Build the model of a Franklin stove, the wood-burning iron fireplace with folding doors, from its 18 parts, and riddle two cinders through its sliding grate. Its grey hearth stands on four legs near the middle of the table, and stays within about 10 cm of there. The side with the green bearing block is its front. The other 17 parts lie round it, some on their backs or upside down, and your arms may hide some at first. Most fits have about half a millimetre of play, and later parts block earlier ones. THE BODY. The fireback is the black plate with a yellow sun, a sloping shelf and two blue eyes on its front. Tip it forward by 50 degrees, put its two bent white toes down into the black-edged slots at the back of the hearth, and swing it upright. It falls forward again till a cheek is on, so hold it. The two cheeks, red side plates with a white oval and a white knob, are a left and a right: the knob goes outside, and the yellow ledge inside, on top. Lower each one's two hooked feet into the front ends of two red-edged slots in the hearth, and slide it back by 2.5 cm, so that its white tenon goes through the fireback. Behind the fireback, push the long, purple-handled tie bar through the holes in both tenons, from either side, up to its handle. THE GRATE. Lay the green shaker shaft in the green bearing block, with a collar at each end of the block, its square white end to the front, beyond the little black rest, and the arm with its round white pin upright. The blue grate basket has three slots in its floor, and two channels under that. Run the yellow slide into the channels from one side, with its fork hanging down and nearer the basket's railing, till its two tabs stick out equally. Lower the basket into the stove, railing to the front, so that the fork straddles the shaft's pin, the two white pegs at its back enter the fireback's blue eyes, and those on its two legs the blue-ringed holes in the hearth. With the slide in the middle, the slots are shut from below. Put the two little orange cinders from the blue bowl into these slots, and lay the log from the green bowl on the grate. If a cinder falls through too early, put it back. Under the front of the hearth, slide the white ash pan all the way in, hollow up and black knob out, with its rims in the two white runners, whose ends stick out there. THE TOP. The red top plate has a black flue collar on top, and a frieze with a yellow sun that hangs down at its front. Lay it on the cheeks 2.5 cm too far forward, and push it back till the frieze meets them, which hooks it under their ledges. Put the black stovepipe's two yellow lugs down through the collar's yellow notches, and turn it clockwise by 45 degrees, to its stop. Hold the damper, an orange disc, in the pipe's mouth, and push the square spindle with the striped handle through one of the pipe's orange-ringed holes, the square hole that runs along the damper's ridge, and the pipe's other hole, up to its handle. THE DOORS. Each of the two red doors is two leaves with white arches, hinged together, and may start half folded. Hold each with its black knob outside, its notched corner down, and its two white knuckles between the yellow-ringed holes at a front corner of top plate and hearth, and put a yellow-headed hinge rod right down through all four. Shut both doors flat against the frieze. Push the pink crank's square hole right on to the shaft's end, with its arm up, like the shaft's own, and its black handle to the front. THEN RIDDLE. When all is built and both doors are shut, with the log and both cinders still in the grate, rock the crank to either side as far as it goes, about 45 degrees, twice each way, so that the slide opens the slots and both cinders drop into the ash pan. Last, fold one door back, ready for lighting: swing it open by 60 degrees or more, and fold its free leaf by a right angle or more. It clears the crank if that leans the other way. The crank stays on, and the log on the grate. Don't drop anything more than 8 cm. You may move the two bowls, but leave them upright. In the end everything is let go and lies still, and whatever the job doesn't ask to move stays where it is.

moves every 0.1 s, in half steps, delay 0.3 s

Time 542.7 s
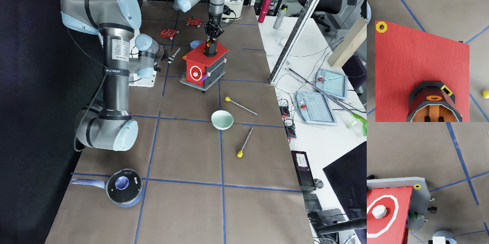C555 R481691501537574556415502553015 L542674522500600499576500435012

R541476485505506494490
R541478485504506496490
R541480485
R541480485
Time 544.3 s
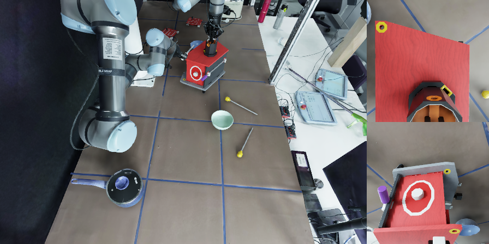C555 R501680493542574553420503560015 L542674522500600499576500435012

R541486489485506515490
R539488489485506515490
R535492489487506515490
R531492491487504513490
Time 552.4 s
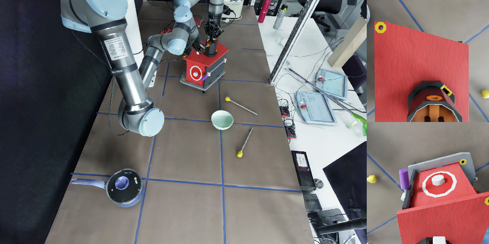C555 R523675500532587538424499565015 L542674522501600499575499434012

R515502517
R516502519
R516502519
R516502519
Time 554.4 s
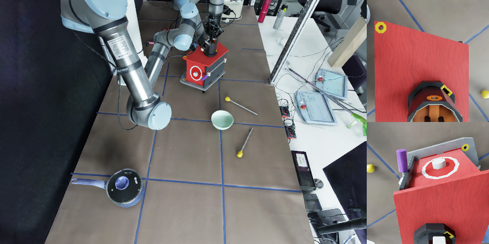C555 R530675508532587538424499565015 L542674522500600499575499434012

R504500506
R504500506
R504500506
R504500506
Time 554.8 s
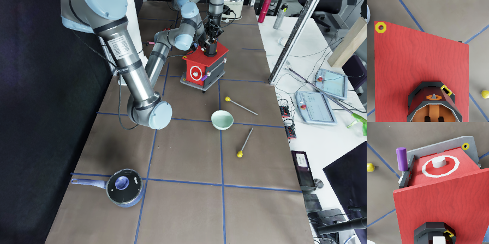C555 R531675509532587538424499565015 L542674522500600499575499434012

R504502506
R504502506
R504502506
R504502506
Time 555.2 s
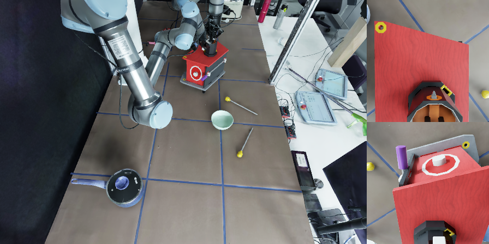C555 R531675510532587538424499565015 L542674522500600499575499434012

R504500506
R504500504
R502500504
hold
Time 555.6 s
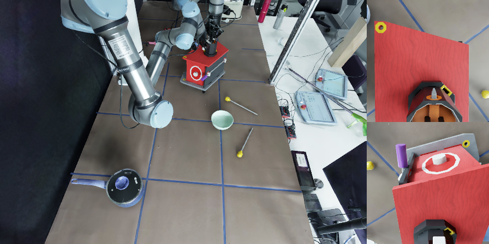C555 R532675510532587538424499565015 L542674522500600499575499434012

hold
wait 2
R500502500498502500516 L500500498500500500514
R500502500498500500516 L500500500500500500513
R500502500498500500516 L500500500502500500513
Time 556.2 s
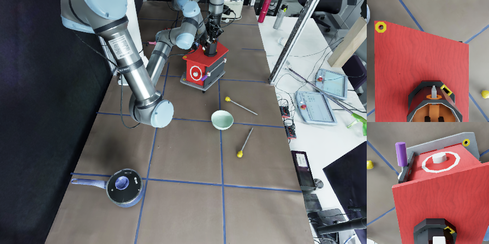C555 R532675511532587538424499565015 L542674522500600499575499434012

R500502500500500500516 L500500500500500500513
R498500500500500500511 L500500500500500500507
hold
hold
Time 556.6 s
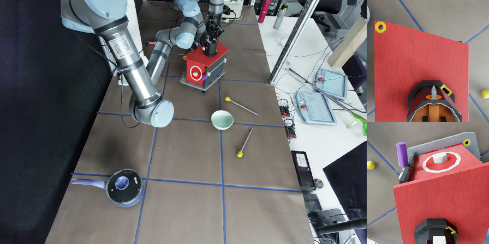C555 R533675511533587538425500566025 L542674522501600499575499434021

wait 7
R496490496 L498488500
R493480491 L498476500
R489470487 L498464500
R489468485 L500462500
R489464483 L502456502
R488462481500502502500 L502454502
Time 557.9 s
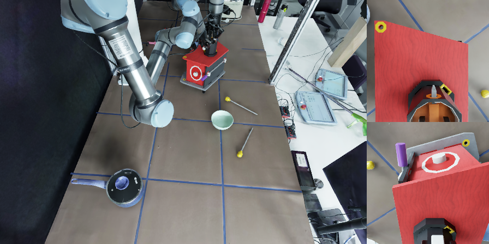C555 R532674511533587538425500566031 L542674522501600499575499434025

R488460479 L502452504
R488460479502504500500 L502450504
R490462475506510500500 L504450506
R492464471510518499500 L505450510502500498500
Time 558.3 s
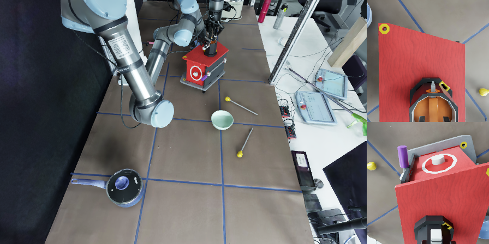C555 R530670509532587538425500566031 L542669521501600499575499434025

R499474462514526501500 L510460519504504498500
R505482457516530501500 L512468529506506496500
R510494455518532501500 L515482537508508495500
R514502453516530501500 L516494543508508495500
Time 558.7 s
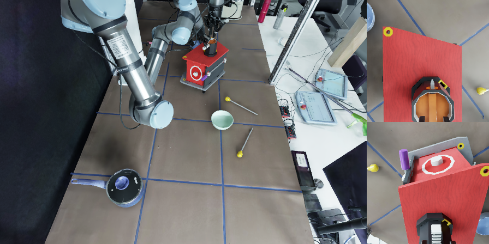C555 R529666506534586538427498569031 L542663522501600499575499434025

R516506453516530501500 L516504545510508495500
R516508453516528501500 L516512549510508495500
R516510455514528501500 L514520551510506495500
R516512455514526499500 L514522551510506495500
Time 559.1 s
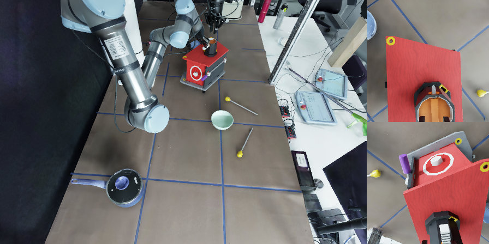C555 R529665501538583540436493577031 L543660525502600501573499431025

R516514455512524499500 L512524551510504495500
R516516455512522499500 L510524551510504497500
R516516455512522499500 L508524551510504497500
R516516455512520499500 L508526551512504497500
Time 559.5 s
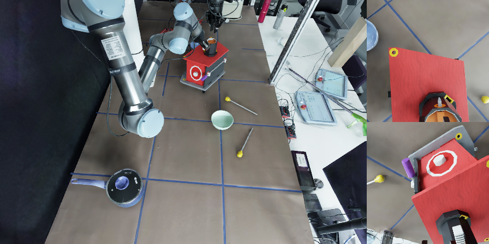C555 R531666496542581540445488582031 L544661530504600504571500429025

R516518453512520501500 L506526550512504497500
R516518453510518501500 L506526550512504497500
R516520453510518501500 L504526550510504497500
R516520453510518501500 L504526550510504497500
